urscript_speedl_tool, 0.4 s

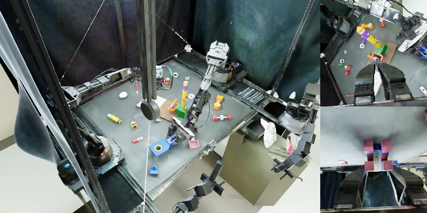R 50 977 724, -58 70 -41, 57 -1 -82, 36. L 9 741 877, 72 62 30, -2 45 -89, 0. Camera 1017, 0 71 71, 100 0 0

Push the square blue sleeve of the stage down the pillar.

speedl(in_tool([-0.067, 0.000, -0.109, 0.20, 0.06, 0.06]), a=5) # right
rq_move(255) # right
speedl(in_tool([-0.001, 0.000, 0.001, 0.00, 0.00, 0.00]), a=5) # left
rq_move(255) # left
